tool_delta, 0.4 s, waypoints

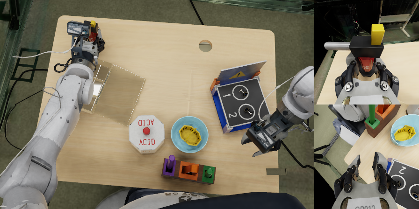R 270 908 140, -50 70 -50, -55 19 81, 36. L -216 955 553, 13 22 97, 99 4 -14, 34. Camera 1030, 0 96 29, 100 0 0

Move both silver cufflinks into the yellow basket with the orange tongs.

R497498499501499501499 L493508503498500500466
